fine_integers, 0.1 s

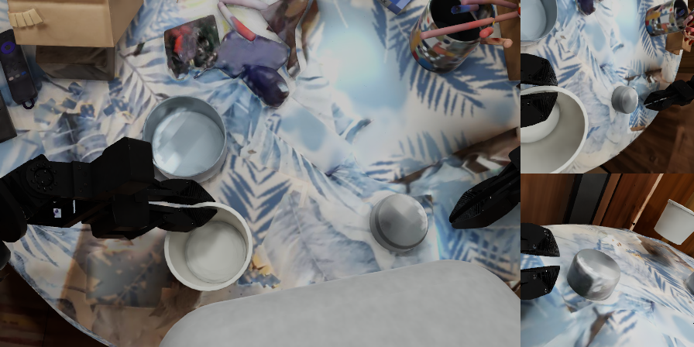R 294 -262 56, -54 71 -45, 64 0 -77, 11. L 266 118 167, 11 -70 -70, -97 -24 9, 6. Camera 156 38 894, 22 2 -98, 8 -100 0
29366,-26239,5614,-16912,-11478,737,1078,26611,11756,16738,19845,-14984,7425,629

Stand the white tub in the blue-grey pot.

29367,-26235,5616,-16920,-11477,736,980,28094,12527,16902,20061,-14874,7439,0
